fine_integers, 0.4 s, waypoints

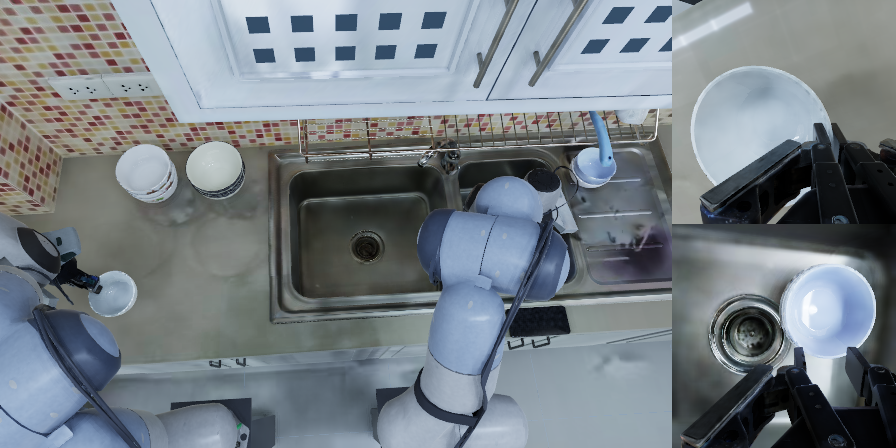R 436 -596 -30, -11 -19 -98, -99 -8 13, 37. L 345 510 115, -13 -17 -98, 34 92 -21, 7. Camera 58 -53 1210, 35 -2 -93, -6 -100 0
43598,-59609,-3000,21663,-19682,651,3689,34492,51040,11484,-5493,-29781,2988,714

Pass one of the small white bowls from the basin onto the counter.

45927,-62037,-6952,22449,-18408,475,3682,33339,58445,10710,-5540,-29496,3026,0
